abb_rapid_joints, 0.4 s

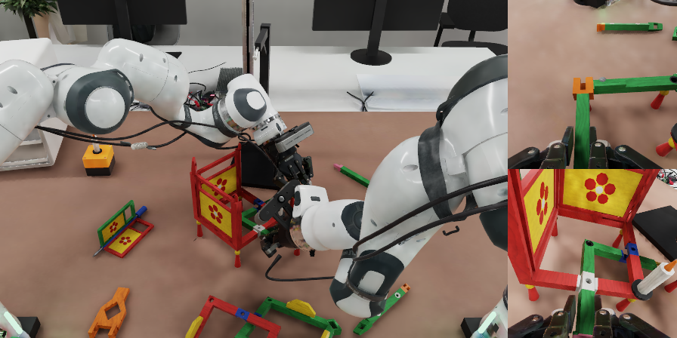R joints 128 42 -46 -151 24 210 20, 248 -46 78, 60 41 -68, 71 -66 24, 20. L joints -43 60 -10 -65 -42 121 114, 401 -150 76, -48 -53 -70, -70 71 -5, 17. Camera -502 0 817, 81 -1 -59, 0 -100 1
T_ROB_R: MoveAbsJ [127.7,42.0,-45.9,-151.2,24.1,210.3,20.0], vmax, fine, tool0;
T_ROB_R: g_MoveTo 20.4;
T_ROB_L: MoveAbsJ [-42.6,60.4,-10.3,-65.1,-42.2,121.3,114.4], vmax, fine, tool0;
T_ROB_L: g_MoveTo 17.4;

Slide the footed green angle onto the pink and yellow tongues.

T_ROB_R: g_MoveTo 20.2;
T_ROB_L: MoveAbsJ [-42.6,60.4,-10.3,-65.1,-42.2,121.3,113.9], vmax, fine, tool0;
T_ROB_L: g_MoveTo 17.6;
